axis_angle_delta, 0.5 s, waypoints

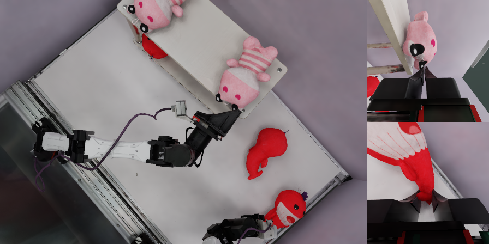R 395 -480 30, 58 -63 -51, -62 -75 23, 25. L 548 -75 390, 97 22 12, -13 0 99, 4. Camera 394 -41 1191, 4 5 -100, 75 -66 0

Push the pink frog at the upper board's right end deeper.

right position: 0.0 0.0 0.0; rotation: -0.74 0.55 -0.39 0.8; gripper: 0.0
left position: 0.4 0.2 -0.4; rotation: 0.65 0.72 0.23 1.0; gripper: 0.5
